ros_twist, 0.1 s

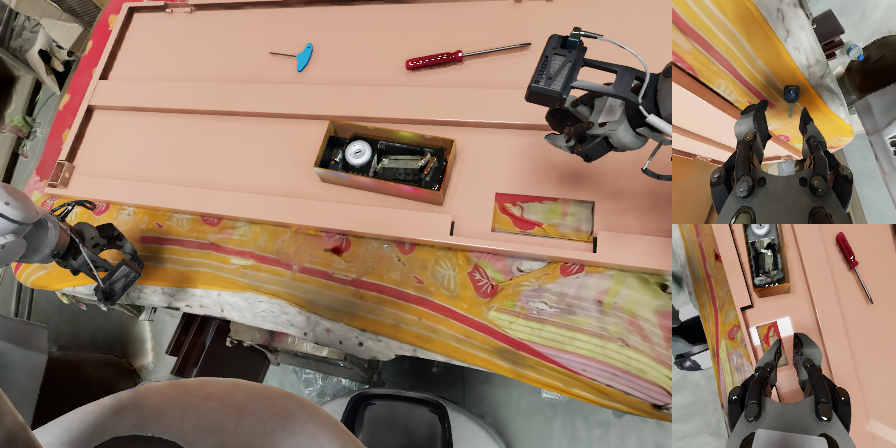R 463 -285 183, 23 62 -75, 94 -35 0, 15. L 309 423 92, 11 6 -99, -77 64 -4, 39. Camera 148 -198 732, 32 31 -90, 11 -95 -29

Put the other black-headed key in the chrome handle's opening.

right_twist: {linear: {x: 0.000, y: 0.000, z: 0.000}, angular: {x: 0.00, y: 0.00, z: 0.00}}
right_gripper: {position: 0.016}
left_twist: {linear: {x: -0.003, y: -0.007, z: 0.001}, angular: {x: 0.00, y: 0.00, z: 0.00}}
left_gripper: {position: 0.040}
